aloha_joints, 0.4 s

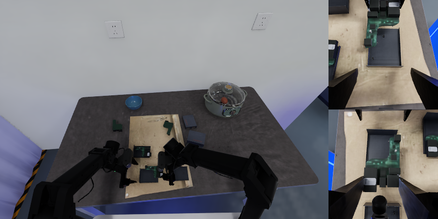R joints 46 102 68 -30 -19 -39, 246 30 58, 0 53 -85, 100 -3 -2, 56. L joints -8 86 50 -45 35 80, 250 164 49, -2 -59 -81, -100 2 2, 86. Camera -43 28 837, 67 -3 -74, -6 -100 -1
[-0.146, 1.508, 0.877, -0.779, 0.603, 1.389, 0.95, 0.809, 1.778, 1.187, -0.529, -0.339, -0.676, 0.62]

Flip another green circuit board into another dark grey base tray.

[-0.159, 1.497, 0.865, -0.771, 0.583, 1.390, 0.95, 0.825, 1.780, 1.191, -0.542, -0.306, -0.699, 0.17]
